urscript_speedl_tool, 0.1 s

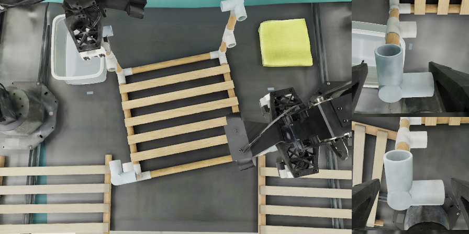R 191 557 68, 2 100 1, -20 0 98, 74. L -182 555 289, 0 100 -1, 19 -1 -98, 62. Camera 811, -2 98 20, 100 2 0

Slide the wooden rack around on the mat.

speedl(in_tool([0.013, 0.000, 0.000, 0.00, 0.00, 0.00]), a=5) # right
rq_move(20) # right
speedl(in_tool([0.000, 0.000, 0.000, -0.01, 0.00, 0.03]), a=5) # left
rq_move(56) # left
